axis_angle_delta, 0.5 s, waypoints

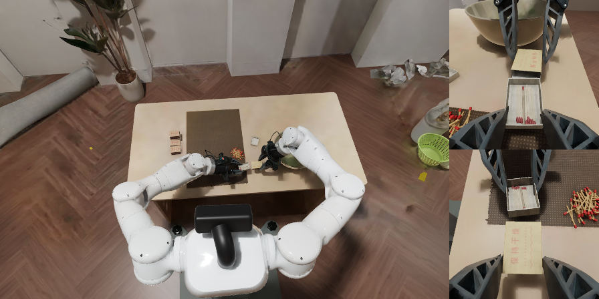R 459 -182 69, -3 51 -86, 100 6 0, 37. L 447 -82 62, 16 -84 -51, -98 -19 0, 32. Camera -118 -1 1262, 49 -1 -87, -3 -100 -1

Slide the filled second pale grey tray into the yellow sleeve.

right gripper: 3.5
left position: 0.2 -1.1 0.0; rotation: -0.89 -0.12 -0.43 2.3; gripper: 2.9
